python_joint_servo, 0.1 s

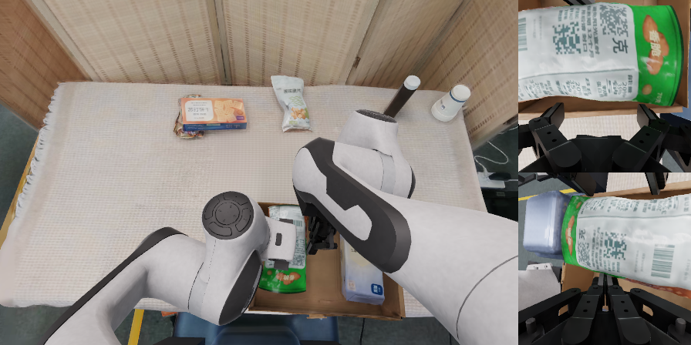R joints 14 0 -6 -138 17 105 -140, 334 -138 170, -54 21 -81, 84 12 -53, 1. L joints -7 -12 -32 -154 -23 146 32, 324 -17 152, -1 -13 -99, -99 12 0, 85. Camera 232 -15 858, 38 0 -93, 2 -100 1
right.servo_j([0.244, 0.003, -0.113, -2.404, 0.297, 1.831, -2.447])
right.gripper.move(0.001)
left.servo_j([-0.119, -0.210, -0.559, -2.694, -0.408, 2.550, 0.566])
left.gripper.move(0.085)

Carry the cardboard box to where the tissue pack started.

right.servo_j([0.241, 0.024, -0.119, -2.398, 0.229, 1.805, -2.482])
right.gripper.move(0.000)
left.servo_j([-0.158, -0.132, -0.650, -2.651, -0.445, 2.636, 0.401])
